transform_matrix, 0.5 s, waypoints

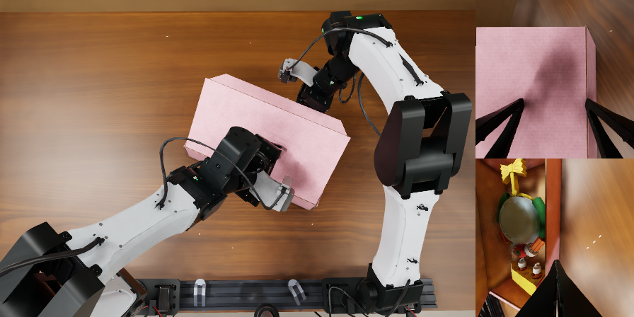R 410 -118 80, -18 42 -89, 85 -38 -36, 0. L 260 -48 113, 33 -66 -68, -69 33 -65, 89. Camera 65 30 788, 30 0 -95, -1 -100 0
right matrix: 0.490 0.853 -0.181 0.410 0.822 -0.382 0.423 -0.118 0.291 -0.356 -0.888 0.080; gripper: 0.000
left matrix: -0.649 -0.686 0.328 0.260 -0.680 0.330 -0.655 -0.048 0.341 -0.649 -0.681 0.113; gripper: 0.089

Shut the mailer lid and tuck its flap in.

right matrix: 0.509 0.837 -0.200 0.384 0.800 -0.375 0.468 -0.102 0.317 -0.399 -0.860 0.096
left matrix: -0.621 -0.717 0.318 0.261 -0.709 0.340 -0.618 -0.038 0.335 -0.609 -0.719 0.091
